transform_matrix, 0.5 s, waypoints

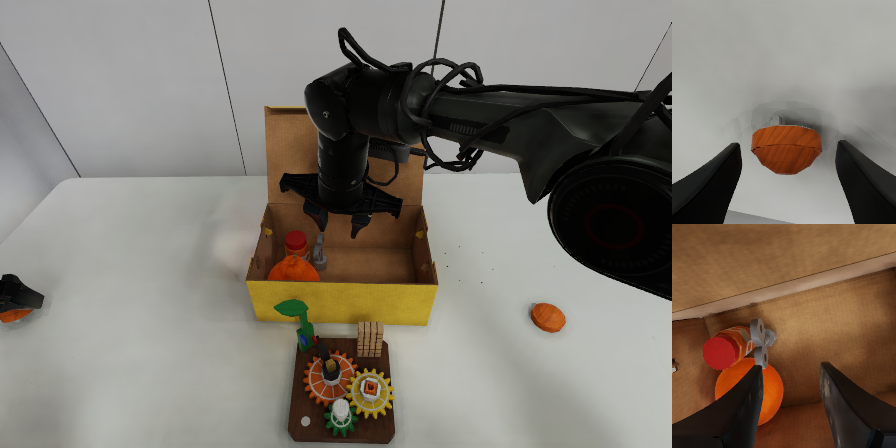R 409 -18 122, 23 3 -97, -27 -96 -9, 40. L 346 497 22, 39 -17 -90, 6 98 -16, 68. Camera 15 -16 491, 73 1 -68, -1 -100 -2
right matrix: 0.936 -0.269 0.228 0.409 -0.283 -0.959 0.030 -0.018 0.210 -0.093 -0.973 0.122; gripper: 0.040
left matrix: -0.919 0.056 0.390 0.346 -0.014 0.985 -0.173 0.497 -0.394 -0.165 -0.904 0.022; gripper: 0.068

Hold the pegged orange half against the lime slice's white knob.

right matrix: 0.594 -0.788 0.164 0.368 -0.799 -0.555 0.230 -0.147 -0.090 -0.267 -0.959 0.143; gripper: 0.069
left matrix: -0.860 0.415 0.296 0.330 0.334 0.897 -0.288 0.467 -0.386 -0.148 -0.911 0.025; gripper: 0.000
